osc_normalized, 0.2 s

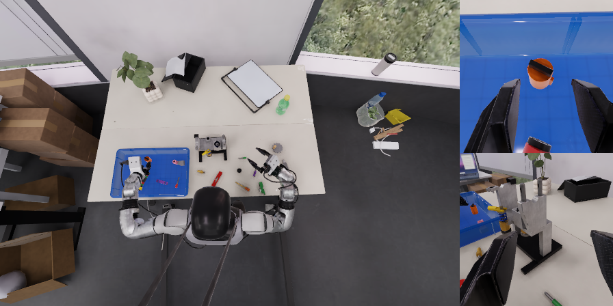R 283 -154 196, 60 80 -7, 80 -60 -1, 59. L 264 377 66, 73 4 -69, 6 -100 1, 42. Camera 19 -43 1053, 30 0 -95, 3 -100 1

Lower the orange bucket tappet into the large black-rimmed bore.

[0.000, 0.000, 0.000, 0.000, 0.000, 0.000, -0.44, 0.062, -0.009, -0.060, -0.003, 0.002, -0.008, -0.02]
